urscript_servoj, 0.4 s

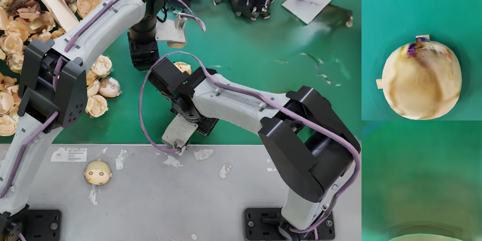R joints 44 110 63 -43 13 -102, 254 -100 -6, 15 -15 -98, 56 83 -4, 51. L joints -33 147 134 -78 0 47, 409 29 23, -1 2 -100, -99 -17 0, 69. Camera -7 -8 849, 28 -6 -96, -1 -100 6
servoj([0.7765, 1.9118, 1.0995, -0.7573, 0.2182, -1.7768]) # right
rq_move(117) # right
servoj([-0.5846, 2.5705, 2.3448, -1.3600, -0.0056, 0.8164]) # left
rq_move(69) # left

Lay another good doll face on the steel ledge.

servoj([0.7646, 1.7759, 1.0354, -0.7398, 0.1681, -1.7284]) # right
rq_move(146) # right
servoj([-0.5847, 2.5681, 2.3450, -1.3601, -0.0070, 0.8164]) # left
rq_move(67) # left
